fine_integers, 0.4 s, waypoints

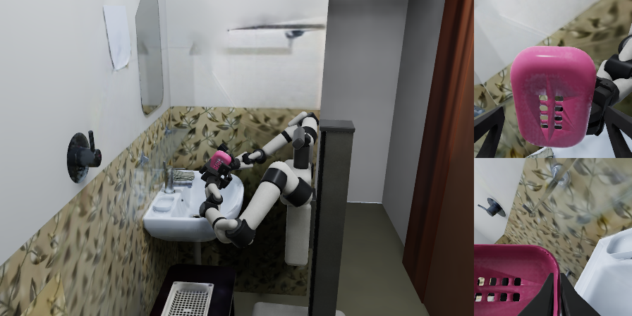R 423 -175 159, 66 74 15, 58 -38 -72, 5. L 387 -111 187, -5 -92 38, -82 -18 -54, 89. Base. Camera 31 1564 849, 15 -93 -34, -99 -16 0
42278,-17482,15945,-15414,-195,-12126,542,38655,-11064,18700,6088,-12768,18479,8862,0,0,0

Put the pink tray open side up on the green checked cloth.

46240,-27182,11837,-19489,-431,-12356,0,39500,-6694,18646,6080,-12732,18417,8998,-14,-9,-1
